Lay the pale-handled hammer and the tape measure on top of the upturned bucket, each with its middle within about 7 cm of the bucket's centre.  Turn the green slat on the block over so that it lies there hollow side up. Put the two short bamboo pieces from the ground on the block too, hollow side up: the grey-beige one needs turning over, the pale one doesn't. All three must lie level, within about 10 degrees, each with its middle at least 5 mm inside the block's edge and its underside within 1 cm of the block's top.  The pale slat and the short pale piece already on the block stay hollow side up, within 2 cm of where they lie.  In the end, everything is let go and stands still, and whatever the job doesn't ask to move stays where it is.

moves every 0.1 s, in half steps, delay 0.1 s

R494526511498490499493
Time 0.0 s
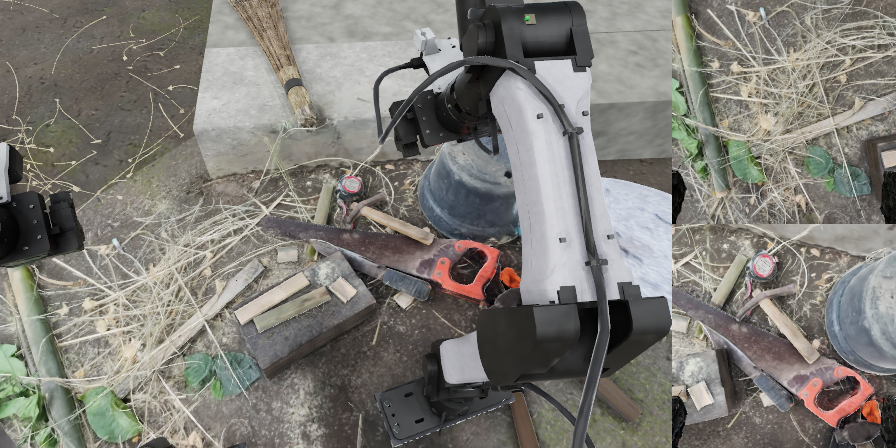C556 R533608359485588545595500531094 L412610316485590542594500533094

R486554523497480497493
R481574534497472497500
R474574542501466498492
R469570549504462501492
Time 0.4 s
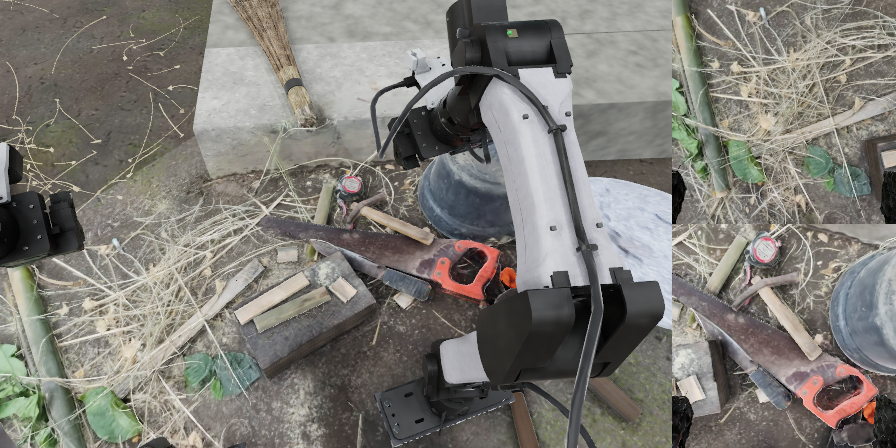C556 R533618361485591540593499537086 L412610316485590542594500533094

R467570550504460501500
R465570550503460503492
R463570549503458503492
R464570547503458503500
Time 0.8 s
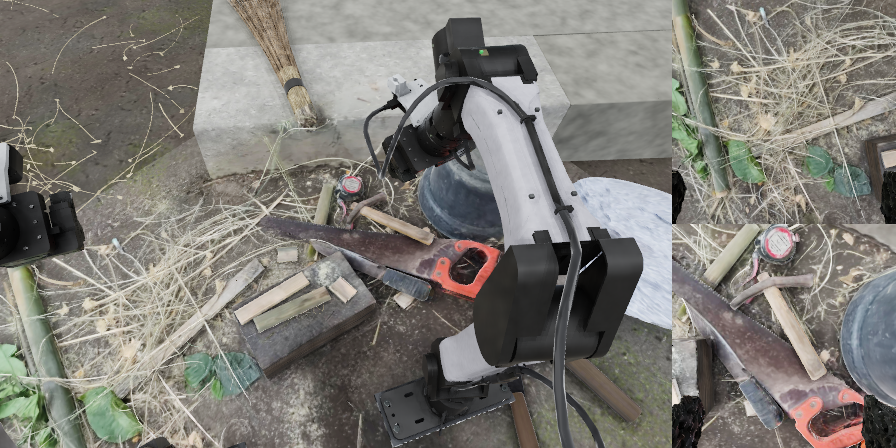C556 R530631366481592534586499551075 L412610316485590542594500533094

R464572547503458503493
R462574545503458503493
R461574544503458503500
R459574541501458503492
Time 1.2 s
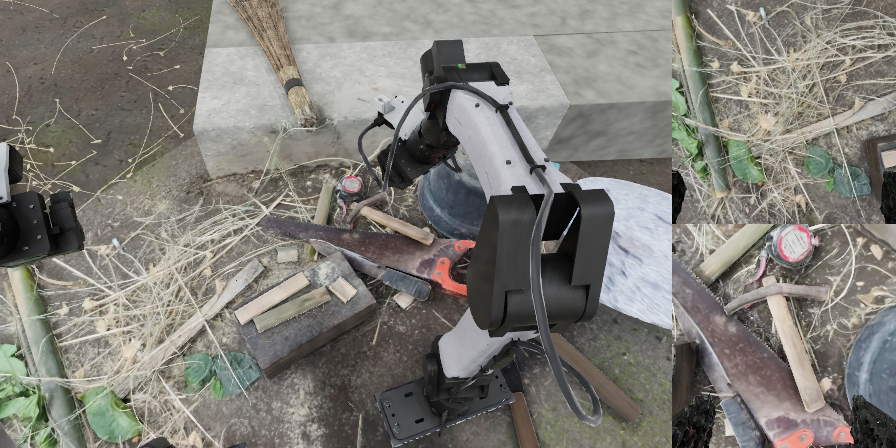C556 R527644373476593528577500564067 L412610316485590542594500533094

R459576541501456503492
R460576540501458504500
R462580532499460504495
R464574526499464504495
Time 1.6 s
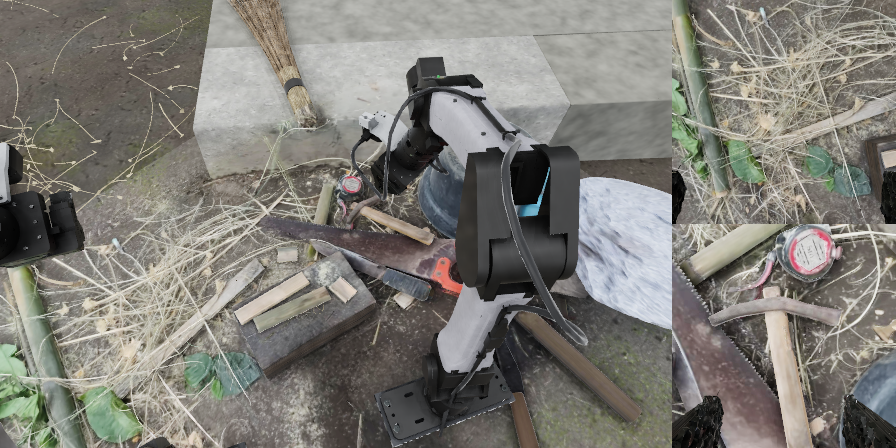C556 R524657379473594522565500576058 L412610316485590542594500533094

R469564519501468504500
R473554512500476506500
R477546505500484506500
R479540500500488506500
